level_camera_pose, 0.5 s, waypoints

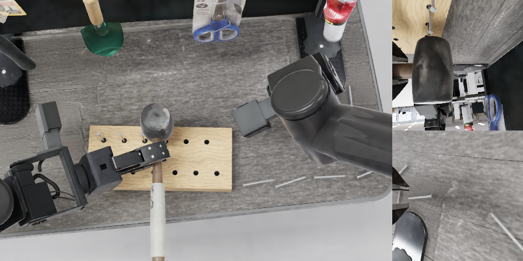R 229 1060 375, 37 92 16, -35 -3 94, 19. L -63 1006 272, 88 29 38, 31 -95 0, 21. Camera 1112, 0 96 30, 100 0 0
R557765344537592516465497594019 L484751318588529538531405500021

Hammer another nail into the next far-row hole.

R557766345543588517462501593019 L483757315587535536536407504000
